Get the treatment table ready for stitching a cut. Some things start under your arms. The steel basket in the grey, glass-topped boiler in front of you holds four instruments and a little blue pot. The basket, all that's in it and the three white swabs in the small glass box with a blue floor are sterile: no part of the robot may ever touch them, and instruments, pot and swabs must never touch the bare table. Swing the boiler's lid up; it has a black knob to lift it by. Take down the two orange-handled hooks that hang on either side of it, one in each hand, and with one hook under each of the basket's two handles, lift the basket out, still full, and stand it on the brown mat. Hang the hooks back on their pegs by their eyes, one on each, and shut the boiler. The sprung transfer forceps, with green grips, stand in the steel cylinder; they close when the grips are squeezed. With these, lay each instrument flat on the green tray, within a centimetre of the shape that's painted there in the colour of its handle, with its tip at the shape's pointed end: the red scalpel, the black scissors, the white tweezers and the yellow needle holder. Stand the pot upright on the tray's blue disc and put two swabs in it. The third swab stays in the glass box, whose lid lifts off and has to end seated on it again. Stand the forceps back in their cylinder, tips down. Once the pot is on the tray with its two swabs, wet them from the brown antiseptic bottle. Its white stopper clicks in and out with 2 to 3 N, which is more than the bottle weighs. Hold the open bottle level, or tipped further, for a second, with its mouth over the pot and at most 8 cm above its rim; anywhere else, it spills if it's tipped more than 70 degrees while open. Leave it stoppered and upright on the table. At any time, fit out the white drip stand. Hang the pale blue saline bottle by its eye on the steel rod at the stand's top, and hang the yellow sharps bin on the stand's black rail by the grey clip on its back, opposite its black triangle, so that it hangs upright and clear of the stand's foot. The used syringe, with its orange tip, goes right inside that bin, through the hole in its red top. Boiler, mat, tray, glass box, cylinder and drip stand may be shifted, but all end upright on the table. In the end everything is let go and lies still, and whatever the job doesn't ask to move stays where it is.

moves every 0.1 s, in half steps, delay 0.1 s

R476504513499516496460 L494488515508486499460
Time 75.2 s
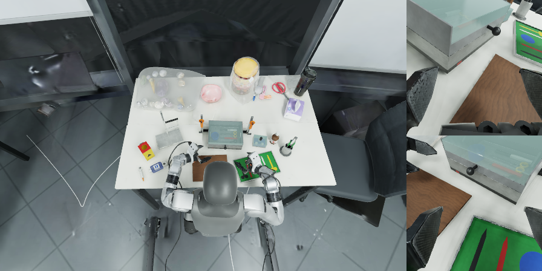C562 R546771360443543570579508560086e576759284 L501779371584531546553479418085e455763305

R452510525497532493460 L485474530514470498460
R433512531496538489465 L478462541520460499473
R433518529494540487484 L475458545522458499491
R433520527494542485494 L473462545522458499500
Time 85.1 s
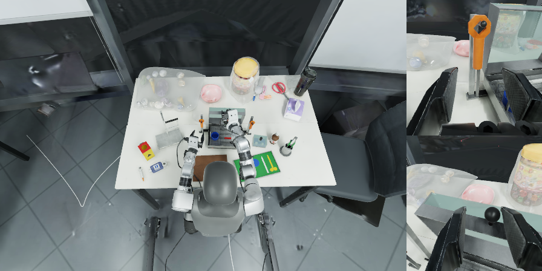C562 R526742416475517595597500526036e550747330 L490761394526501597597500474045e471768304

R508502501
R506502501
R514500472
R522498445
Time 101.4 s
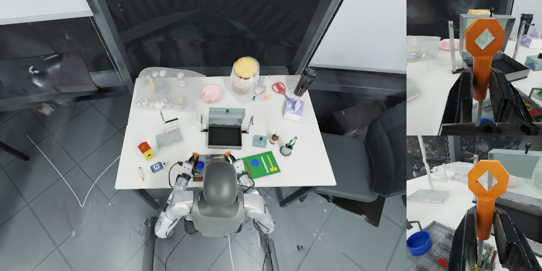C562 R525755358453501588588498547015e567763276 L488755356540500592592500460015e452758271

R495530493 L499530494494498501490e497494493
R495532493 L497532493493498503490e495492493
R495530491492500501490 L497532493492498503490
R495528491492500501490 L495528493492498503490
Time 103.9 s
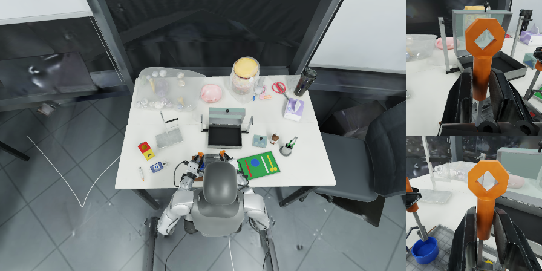C562 R518755361453502588588497547015e562766281 L494756358540501592592502460015e454762275

R557468541496512501490 L496466538496496497490
R572486531498516502490 L496480544496492497490
R585500527498518500490 L495492550496490499490e503508563
R587500529500518500490 L496504556496488499490e505506561
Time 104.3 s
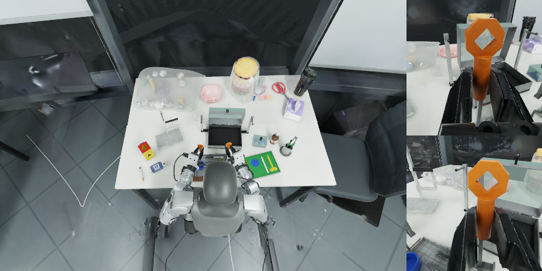C562 R527749367460503591591499540015e563767287 L494748365538500593593501462015e454765286

R587498529502518502490 L497512560494486499490
R587498529502520502490 L499518563494486497490
R587498529502520502490e526488502 L499524561496490499490
R587498529502518502490e525488506 L499526561498492502490
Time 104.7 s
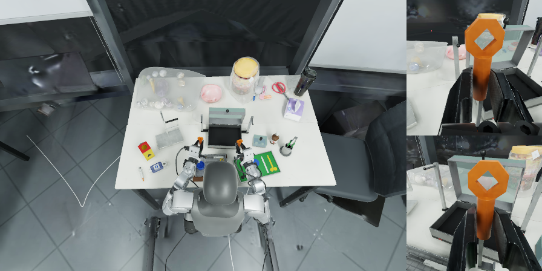C562 R542750372470504595595499530015e565766287 L494749376531502595595500469015e457766296

R586496531502518502490 L499522561500492500490
R578504544504518503490 L503524561
R567512556504514501490 L503528559
R558522561504512501490 L502530555
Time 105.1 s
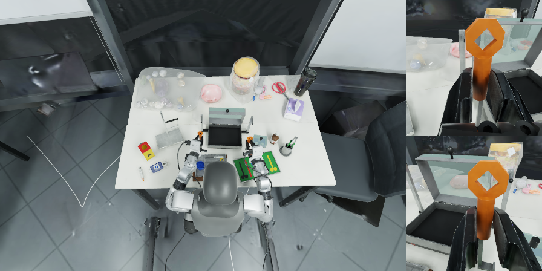C562 R554752377479504598598500521015e568764289 L493754386527503596596500473015e460766302

R541526563502510498490 L505522551
R524526558502506498490 L506514543
R511524552 L505508537
R508520544 L506504529
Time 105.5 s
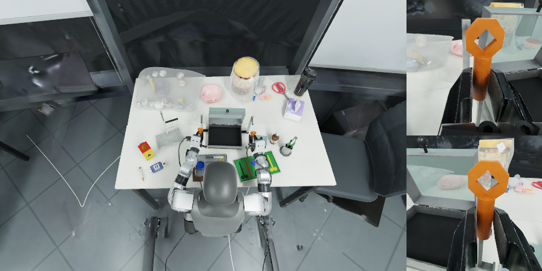C562 R560757388483503599599501517015e567764296 L493759394526504596597500474015e462766307

R507510533 L505498523
R506500529 L505494521
R504492527 L505490521
R504488525 L505488519
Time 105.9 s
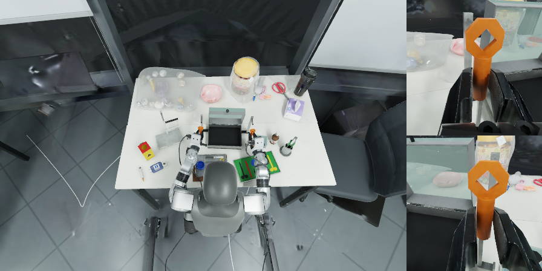C562 R561761393484504599599500516015e566764301 L493761397526504596596500474015e463765310

R505488523 L503486519
R503488523 L504486517
R503486523 L504486517
R503486523 L506486517
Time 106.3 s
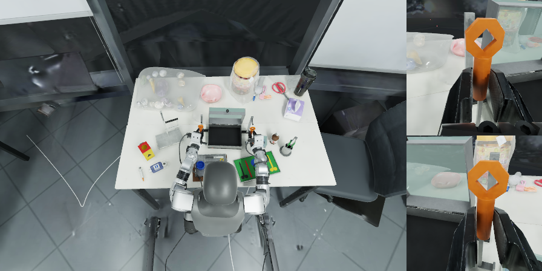C562 R561761396484505599599500516015e566763304 L493762399526505596596500474015e464764311

R504486517 L504484515
R503486510 L504484511
R501484506 L505484507
R501482506 L505484507
